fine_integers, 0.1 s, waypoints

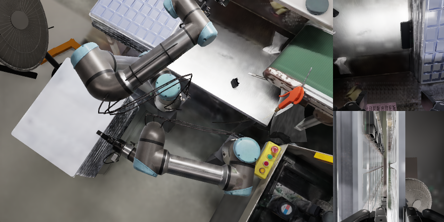R -377 414 -84, -13 99 -6, -4 5 100, 25. L 382 292 437, 49 1 -87, -1 100 1, 88. Camera -326 -33 1478, 18 15 -97, 64 -77 0
-37697,41350,-8424,1833,-22266,-21093,2533,38231,29201,43690,-176,26242,128,8758

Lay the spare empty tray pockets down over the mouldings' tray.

-37439,42518,-8447,1834,-22241,-21106,1,38232,29201,43689,-176,26243,128,8760
